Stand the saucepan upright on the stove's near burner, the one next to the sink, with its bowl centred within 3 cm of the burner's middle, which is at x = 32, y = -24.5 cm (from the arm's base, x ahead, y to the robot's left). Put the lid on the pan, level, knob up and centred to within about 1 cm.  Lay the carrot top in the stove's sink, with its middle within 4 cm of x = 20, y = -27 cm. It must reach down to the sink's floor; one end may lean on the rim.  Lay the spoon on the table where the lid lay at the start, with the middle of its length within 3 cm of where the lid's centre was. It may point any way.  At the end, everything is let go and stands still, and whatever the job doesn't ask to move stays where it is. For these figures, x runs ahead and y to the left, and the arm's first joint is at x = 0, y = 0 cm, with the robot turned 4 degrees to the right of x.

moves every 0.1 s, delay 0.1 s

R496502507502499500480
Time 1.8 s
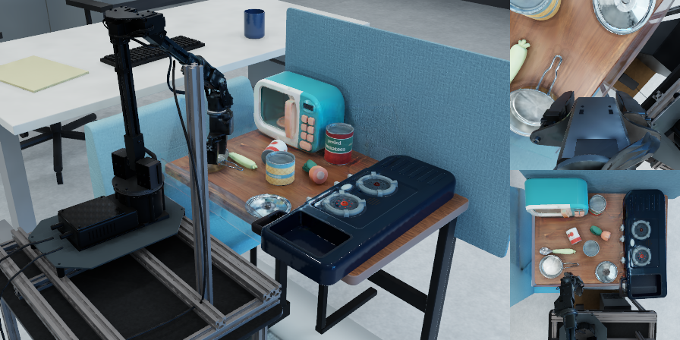C529 R480660545500599489520511597052

R492504513503497500480
R488507522504496500488
R485509527504496500500
R487508519502497500500
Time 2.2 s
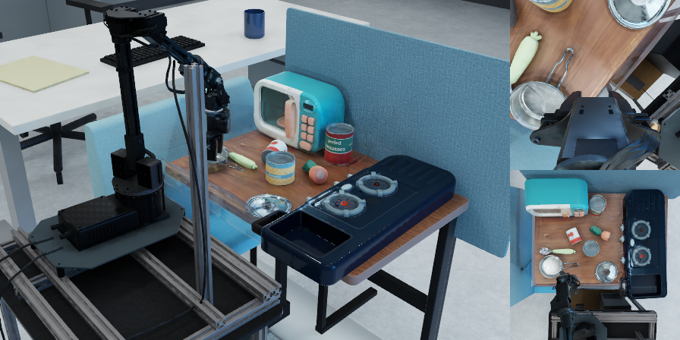C529 R478661550501600494518506598033

R489508515501497500500
R491508515502498500500
R491509515502497500500
R492507512
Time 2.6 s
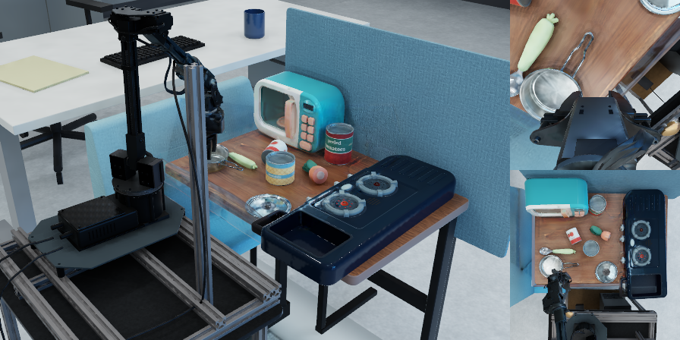C529 R474664557501600497515503599033

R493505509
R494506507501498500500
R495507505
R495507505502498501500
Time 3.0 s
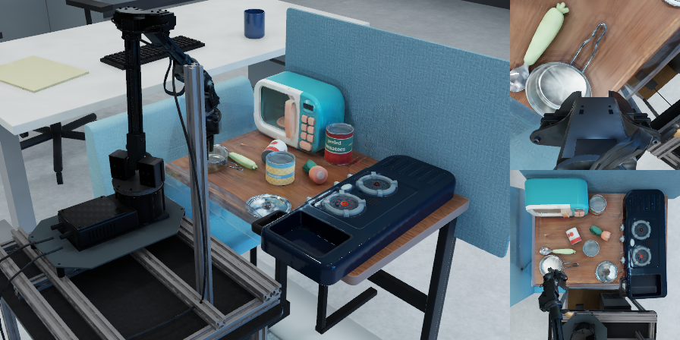C529 R473666560501600499513501599033

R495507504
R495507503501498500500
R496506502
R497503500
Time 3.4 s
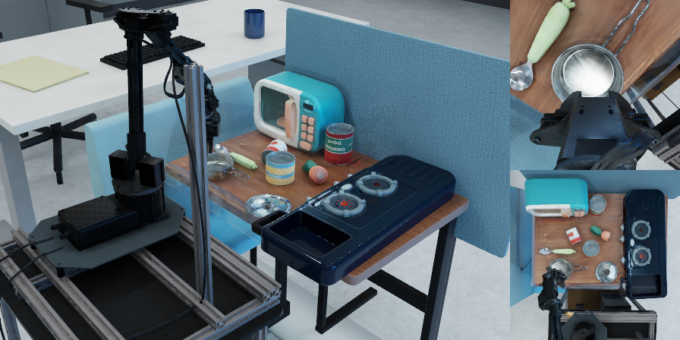C529 R472668562500600502513498599033

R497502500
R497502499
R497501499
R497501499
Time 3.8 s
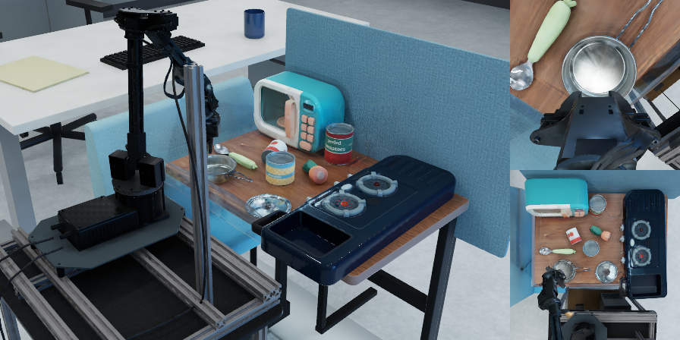C529 R472668562500600502512498599033

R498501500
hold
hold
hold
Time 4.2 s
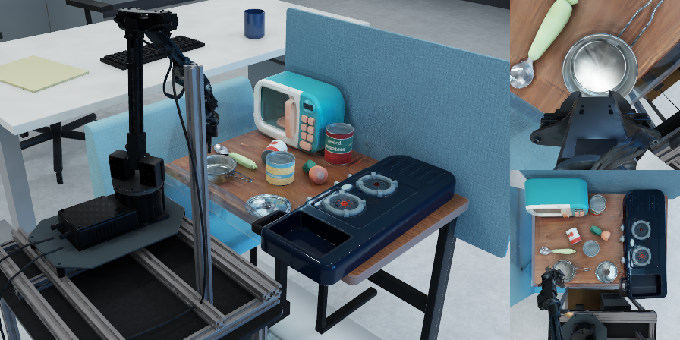C529 R471668562500600502512498599033

R507500506
R513500512
R518502517
R519503517
R518504512
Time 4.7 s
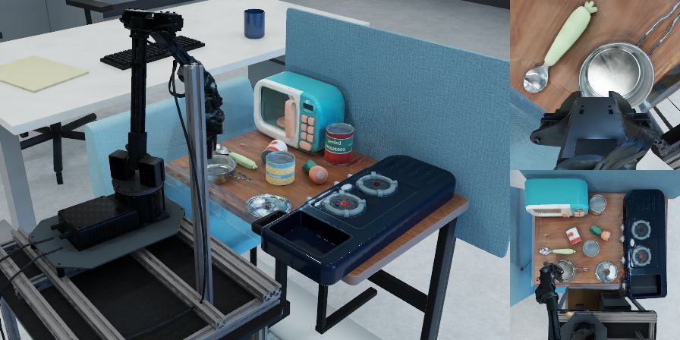C529 R475669568501600503510497599033

R514503508
R508506503
R504508500
R503509499
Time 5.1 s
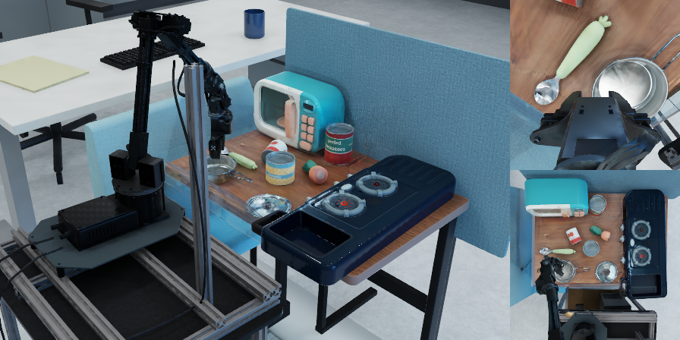C529 R478671571501600502510498599033

R503505499
R503505499
R503506499
R503507499
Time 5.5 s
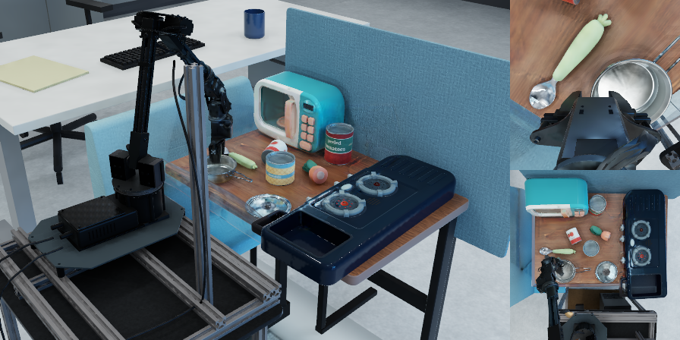C529 R478673571500600501510499599033

R502508499
R502504499
R502502498
R502500499
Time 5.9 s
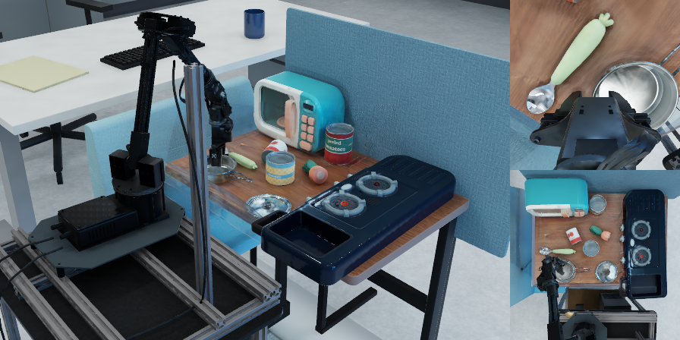C529 R479676571500600502510498599033

R502499500
R503499499
R502500499
R502500499
R502499500
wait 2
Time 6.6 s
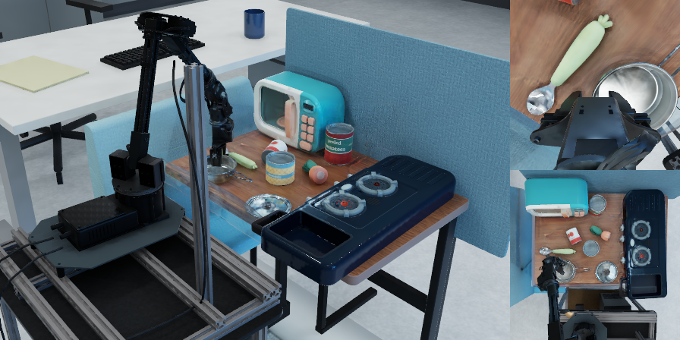C529 R479676571500600502511498599033

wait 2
R500500499500500500468
R500500499499500500468
R500499501500500500481
R500500500500500500493
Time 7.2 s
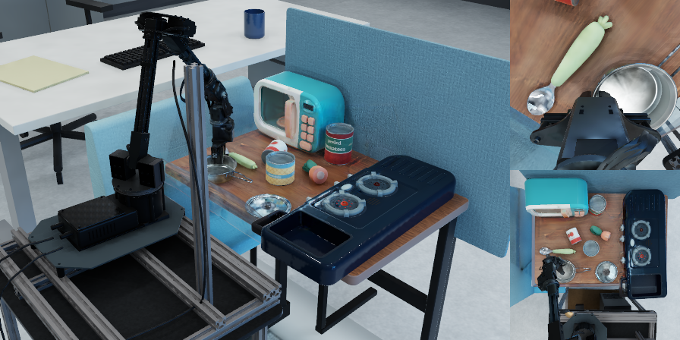C529 R479676571500600502511498599009

R500501500500500500493
R500500501500500500493
R500491500
R500482500
R504477492
R508474484
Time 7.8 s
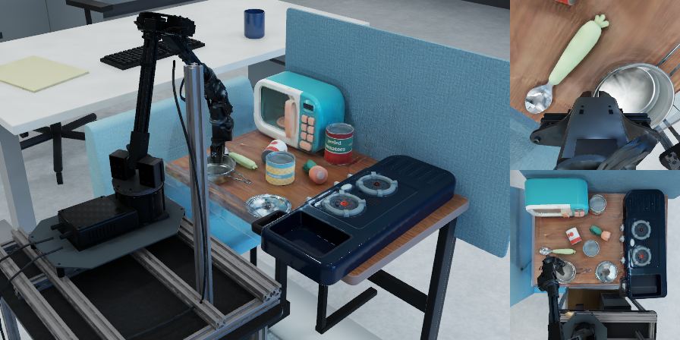C529 R479674570499600500511500599008

R518476478
R522481474
R522485476
R524487477
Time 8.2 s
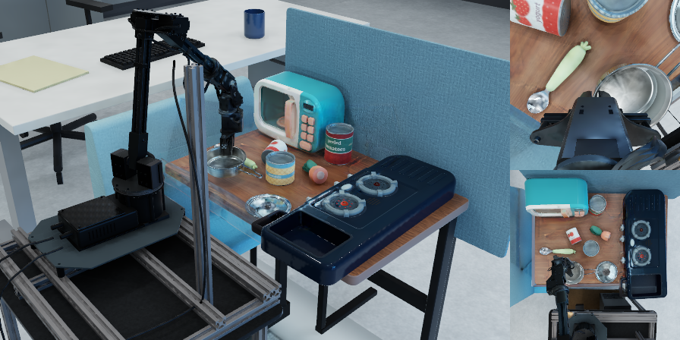C529 R486666563501600501510499600008

R526488476
R528488475
R529489475
R530490475
